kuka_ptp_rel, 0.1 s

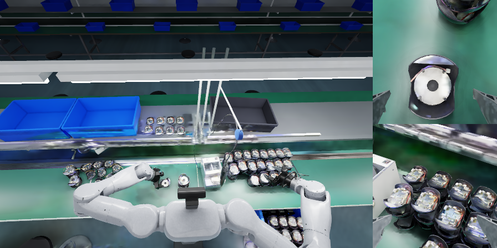R joints -4 41 -3 -99 60 9 62, 256 -502 295, 72 38 -57, 49 -87 4, 82. L joints -12 -16 46 -118 -43 25 -31, 298 186 71, 8 -42 -91, -98 -19 0, 82. Camera -112 36 1226, 63 -3 -77, -4 -100 1

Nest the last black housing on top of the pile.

L: PTP_REL {A1 0.93, A2 0.31, A3 -1.03, A4 0.02, A5 0.34, A6 0.20, A7 -0.21}
L: GRIP(82.6)
